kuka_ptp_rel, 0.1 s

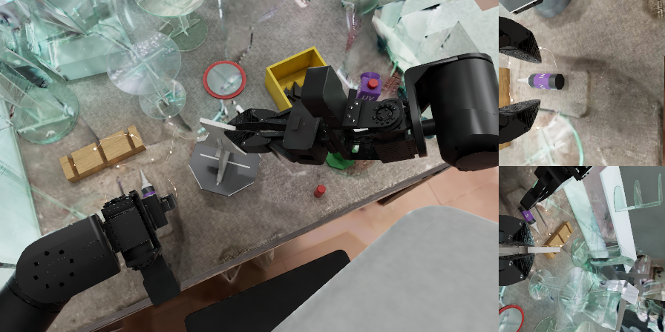R joints -26 -53 33 -140 -71 49 -14, 412 -13 246, 54 68 -49, 78 -62 0, 8. L joints -35 55 -54 -119 -58 -31 -78, 392 180 65, 33 1 -94, -2 100 0, 50. Camera 171 56 836, 28 -12 -95, -38 -92 0

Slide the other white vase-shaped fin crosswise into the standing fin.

R: PTP_REL {A1 0.36, A2 -0.12, A3 0.23, A4 0.16, A5 0.72, A6 -0.48, A7 0.46}
R: GRIP(0.0)
